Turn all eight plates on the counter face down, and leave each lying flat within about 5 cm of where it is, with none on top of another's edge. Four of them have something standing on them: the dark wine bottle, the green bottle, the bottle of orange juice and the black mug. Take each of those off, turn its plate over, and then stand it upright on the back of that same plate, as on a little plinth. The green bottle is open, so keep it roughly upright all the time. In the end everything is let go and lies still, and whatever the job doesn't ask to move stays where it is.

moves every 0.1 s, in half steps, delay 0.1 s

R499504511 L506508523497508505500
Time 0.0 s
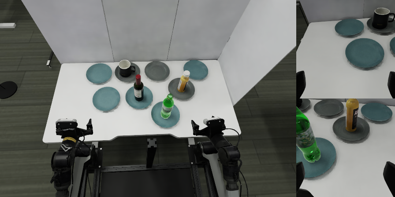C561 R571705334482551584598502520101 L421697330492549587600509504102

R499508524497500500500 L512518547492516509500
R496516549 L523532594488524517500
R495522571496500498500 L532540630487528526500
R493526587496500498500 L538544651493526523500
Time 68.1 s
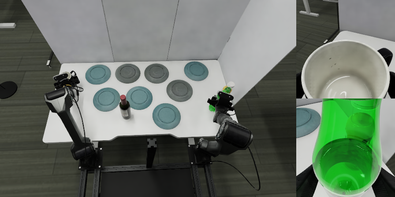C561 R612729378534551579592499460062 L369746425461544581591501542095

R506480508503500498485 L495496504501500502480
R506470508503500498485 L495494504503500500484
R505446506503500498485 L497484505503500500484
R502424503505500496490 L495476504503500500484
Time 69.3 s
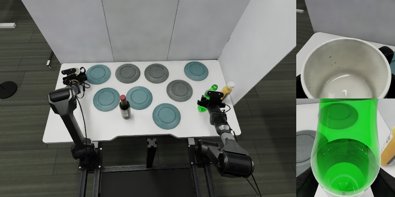C561 R588720374510556582599499489060 L389738429475549583596500529088

R377458493516450500490 L671450551512536503490
R376458491517450502490 L672450553515538503490
R374458490518450504490 L671448556517536502490
R374458490519450505490 L670452557516536500490
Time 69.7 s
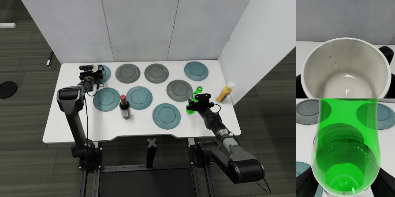C561 R568720370486557581598499518060 L417737435493549587600500508088

R373456488518450506490 L673456554514536502490
R372454489519450508490 L675458553513534500490
R379454492517456509490 L673458552514534499490
R387450495519460511490 L671458551514532499490
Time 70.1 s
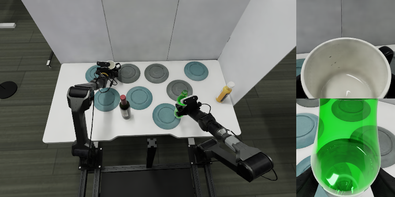C561 R549721365464558573589499545060 L445738442511549586599500488088

R407444502520470512490 L640456542514526499490
R424444507518478514490 L614454535514520499490
R449444513518488514490 L565452525513512497490
R467446516518494514490 L533452520513506497490
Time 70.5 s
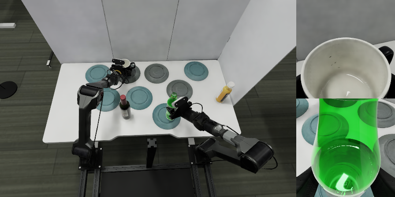C561 R536721362452558566580499560060 L467739447523549584596500474088

R479446519518498514490 L511450517515502496490
R482446519517498512490 L508448517515502496490
R482448519517500512490 L505448516515500496490
R482448519517500512490 L505446516518500496490
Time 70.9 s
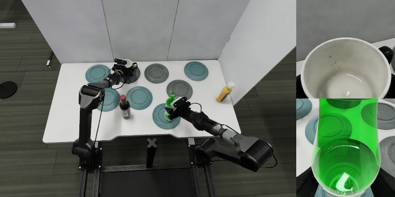C561 R535721362451557565579499561060 L469739447524550583596500472088

R485454517514500512490 L504452515515500496490
R492468512511500507490 L504458512513500497490
R497482505505500503490 L503466508509500498490
R500492500 L501478504507500499490
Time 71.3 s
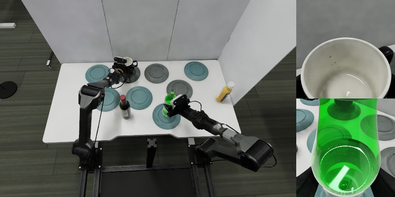C561 R533715364448551568579499561060 L470735449525546585596501472088

R502496499 L501492502
L500500500
L499504498
L499506498
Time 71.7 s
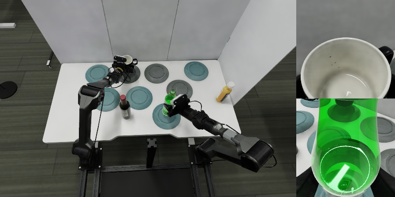C561 R533715364448550569579499561060 L470733449525543587596501472088

L500506497
L500504497
L500504497
L499504498
L499504498
L499504498
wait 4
R500518500 L500520500
R500536500 L498538501
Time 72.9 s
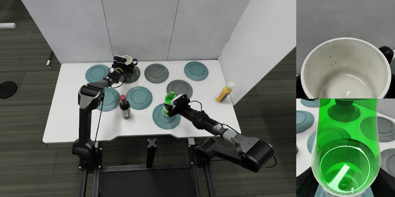C561 R533715364448550569579499561060 L470733449525543587596501472088

R500544500 L498546501
R500548500 L500552500
R500540500 L500544500
R500532500 L500534500
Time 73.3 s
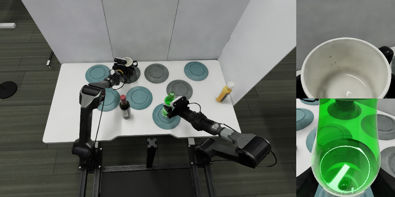C561 R533720364447550569579499561060 L470738449525543587596501472088

R502524499500500500509 L500522500497500500508
R502518499 L500516500
R503514498500500500519 L500512500499500498514
R503512498499502498519 L499510498500500500513
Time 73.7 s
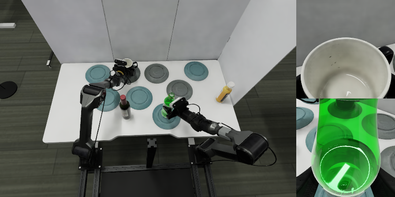C561 R532721365447548569579499561064 L470740449525543587596501472091

R516518482495502497531 L495512484497500500508
R528528465489500493522 L490522465492500503500
R546522438488500492511 L479520432490500503500
R559520417487500490500 L474510409490500503500
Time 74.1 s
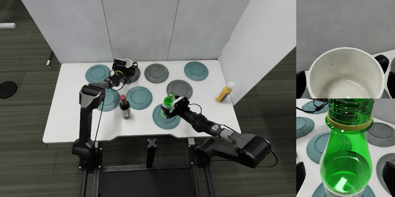C561 R533716364445542572579499561099 L469736447525539588596500472100

R584532429486512488500 L474476396474500503500
R601548448485526491500 L476444392460500504500
R617560477484542492500 L482424384455500505500
R624564496484552492500 L485424372455502508500
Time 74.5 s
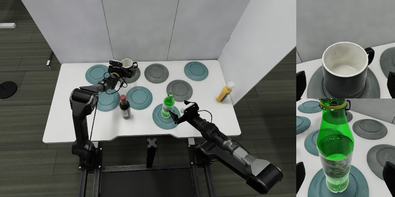C561 R546714356451541577584499554100 L465724433525546585596498473100

R626560510482558494500 L490432365463504509492
R626558518482560496500 L499436360468508508492
R624552522482560496500 L505440358475510504490
R621548524482560499500 L508442356478512502493
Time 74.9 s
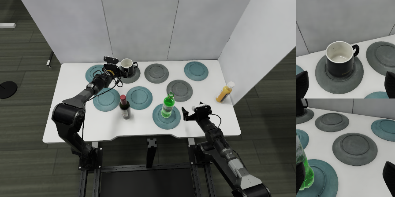C561 R566717360480542588597499523100 L464703414526555580596497471092

R618546527482556499494 L508450349482514499491
R616540528483554501494 L507458344483514498494
R616534531485550504500 L503476337481514495492
R616530533487546503500 L500490332479516493494
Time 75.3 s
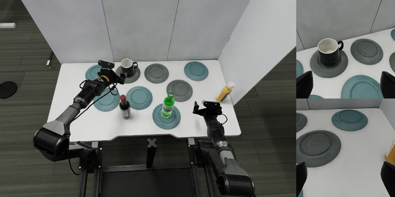C561 R585720366509546588600500490095 L465686391534554577593493464082

R616532533490542503500 L490522329481518495490
R613534533490538503500 L486546328480520498493
R602534529491532502500 L482594351486524511500
R592534526491528502500 L479630374492528522500
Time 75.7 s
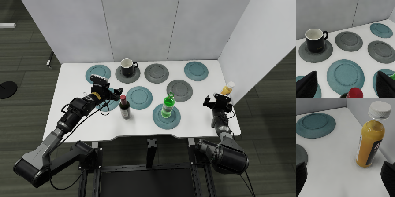C561 R605721373529547583594500467095 L464683364545552573588487455072

R572534517492520503500 L478638418498526530500
R557532511492516503500 L483624452504522530500
R528532500492508503500 L491578479503514523500
R511532494491504505500 L497548490498508514500
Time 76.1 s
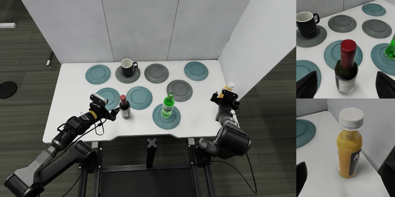C561 R617722378539546580590499456095 L460699351548555569583498444072

R501532489489502506500 L499530493495504509500
R498532488488502504500 L498528494493502508500
R497532490488500504500 L498528494491502507500
R496534488488500504500 L498530494491502507500
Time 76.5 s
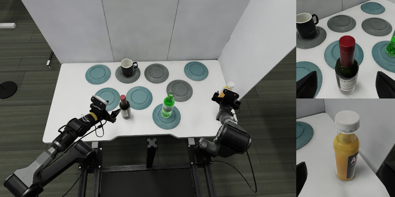C561 R618722378540546579589499455095 L460700350548554569582501442072

R494530489489500506500 L498526494491502507500
R494524489491500505500 L499522496491500505500
R495518491492500503500 L498516497492500503500
R497512492 L499510498
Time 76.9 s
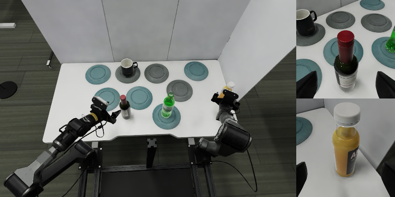C561 R618724378540549578589499455095 L460702350548556567581501441072

R498508497 L499506498
R499504498
hold
hold
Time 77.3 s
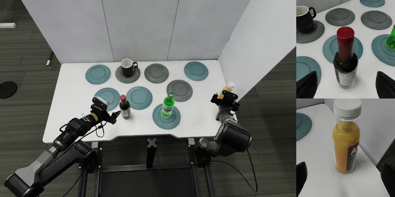C561 R618726377539551577589499455095 L460703350548558566581501441072

hold
R515516526 L517512525
R531534552503502500500 L534524550
R546540581506502498500 L551526574
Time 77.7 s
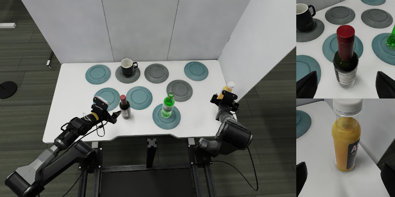C561 R618729378538553575589499455095 L461705351547560565581500441072

R558530599509502495500 L561522587508498497500
R551516590509502495481 L552508576509498495480
R541504572509500495481 L545492564511498494480
R526494546508500497470 L531484539511500494469
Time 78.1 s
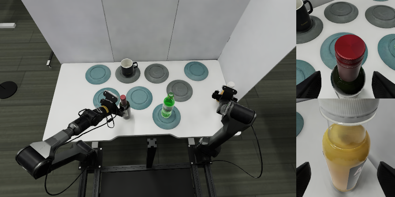C561 R625737391539553575589499455081 L468713363545562564582501443057

R515488526508500497478 L520480522508502494478
R511484517508500497471 L513480513508502494471
R508484514506500498481 L510482510506502495481
R507476512506500498484 L510472510506502495485
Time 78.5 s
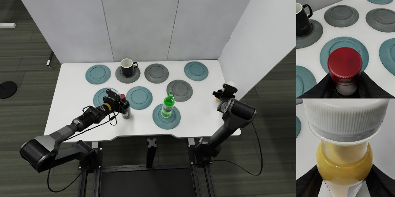C561 R627738394539553575589499454053 L471713366545561565582501442029

R507466512506500498485 L509464508506500495485
R506444511506500498485 L506442508506500495485
R505420509506500498490 L505418509506500495490
R467408523509488495490 L515410526509500493490
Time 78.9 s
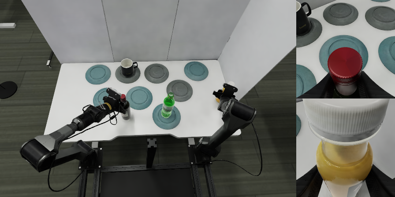C561 R627737393538556574589499454052 L471713365544564563581501442029

R431398542515478493490 L528400549515500490490
R389406560518464494490 L548398577520498487490
R363418565518458494490 L557402595522498485490
R351432567518454494490 L562414604522496485490
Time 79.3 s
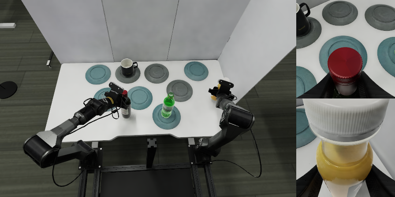C561 R614731396527558577594500467052 L474708370543568560581501442029

R346438566519454495490 L562422607522498485490
R344442567520454497490 L562426607522498485490
R344442567519456498490 L562424607524498486490
R346448566517458499490 L558420599523498484490
